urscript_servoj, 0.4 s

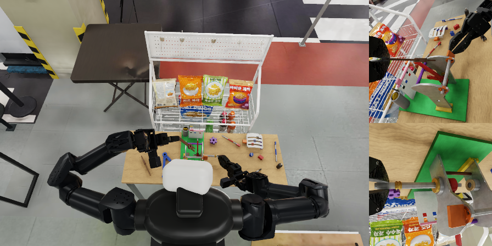R joints 135 -100 -78 -126 10 22 -26, 387 -207 76, 77 47 -43, 49 -3 87, 11. L joints -59 67 -56 -133 -27 -20 -50, 396 42 313, 38 -63 -68, 13 76 -64, 3. Camera -112 20 1347, 50 -1 -86, 0 -100 1
servoj([2.3622, -1.7461, -1.3549, -2.1947, 0.1753, 0.3756, -0.4498]) # right
rq_move(225) # right
servoj([-1.0314, 1.1723, -0.9759, -2.3237, -0.4672, -0.3432, -0.8800]) # left
rq_move(246) # left

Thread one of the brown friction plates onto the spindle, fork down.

rq_move(255) # right
servoj([-1.1827, 0.9838, -1.0266, -2.2067, -0.5175, -0.5862, -1.0349]) # left
rq_move(255) # left
